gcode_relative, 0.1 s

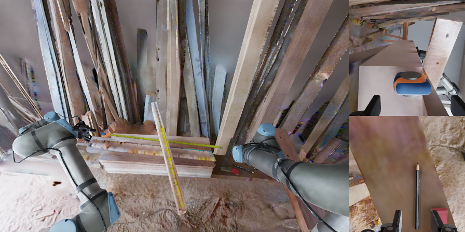R 502 -435 142, 0 -4 -100, -93 36 -2, 40. L 595 547 126, -5 -100 2, 11 2 99, 88. Camera -80 -13 1085, 69 4 -72, 9 -100 3

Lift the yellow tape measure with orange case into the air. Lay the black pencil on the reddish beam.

T1 G91 G1 X-0.5 Y0.2 Z-3.4 A0.0 B0.3 C0.0 S29.9
T2 G91 G1 X-0.1 Y0.2 Z0.4
